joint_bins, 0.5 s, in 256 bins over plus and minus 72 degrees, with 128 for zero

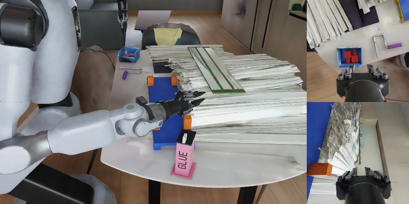R joints 110 -76 -157 110 -74 20 -12, 542 -78 153, 86 52 1, 0 -1 100, 25. L joints 73 48 24 -84 -88 15 52, 244 680 199, 4 -1 -100, -28 -96 0, 43. Camera 300 -928 604, 7 87 -48, 100 -7 1

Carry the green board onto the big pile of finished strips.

done
